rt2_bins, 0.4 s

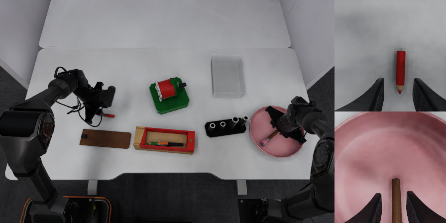R 295 -421 53, 14 -17 -98, -79 -61 -1, 26. L 371 250 45, -3 -18 -98, -99 15 0, 30. Camera -4 -4 876, 41 0 -91, 0 -100 0

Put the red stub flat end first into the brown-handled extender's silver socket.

0 129 128 125 128 128 128 186 128 127 125 128 128 128 178
